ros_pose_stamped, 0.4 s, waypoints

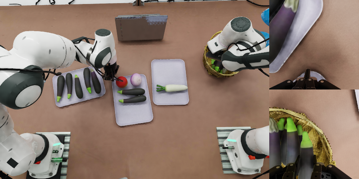R 496 -437 112, 19 -15 -97, 40 91 -7, 28. L 384 176 28, -24 1 -97, 78 -60 -20, 0. Camera -28 45 1025, 32 0 -95, -2 -100 0
right_pose: {position: {x: 0.4961, y: -0.4374, z: 0.1123}, orientation: {x: 0.198, y: 0.972, z: -0.058, w: 0.108}}
right_gripper: {position: 0.0284}
left_pose: {position: {x: 0.3836, y: 0.1762, z: 0.0278}, orientation: {x: -0.888, y: -0.444, z: 0.105, w: 0.061}}
left_gripper: {position: 0.0000}

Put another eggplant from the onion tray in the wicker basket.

right_pose: {position: {x: 0.5007, y: -0.4407, z: 0.0788}, orientation: {x: 0.194, y: 0.972, z: -0.053, w: 0.118}}
right_gripper: {position: 0.0043}
left_pose: {position: {x: 0.3836, y: 0.1762, z: 0.0218}, orientation: {x: -0.888, y: -0.444, z: 0.105, w: 0.063}}
left_gripper: {position: 0.0001}
